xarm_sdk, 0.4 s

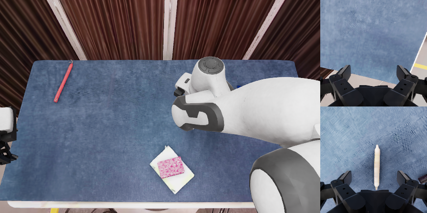R 532 -137 34, -1 0 -100, 81 -59 -1, 85. L 362 462 162, 0 1 -100, -97 -26 0, 85. Camera 181 -1 884, 40 0 -91, 1 -100 1
right.set_servo_cartesian([532.4, -137.3, 34.1, -179.6, 0.6, 54.1])
right.set_gripper_position(848)
left.set_servo_cartesian([362.3, 462.1, 162.2, -179.9, 0.3, -74.9])
left.set_gripper_position(848)

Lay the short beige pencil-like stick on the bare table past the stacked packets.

right.set_servo_cartesian([538.1, -135.7, 21.1, -179.9, 0.3, 53.9])
right.set_gripper_position(850)
left.set_gripper_position(845)
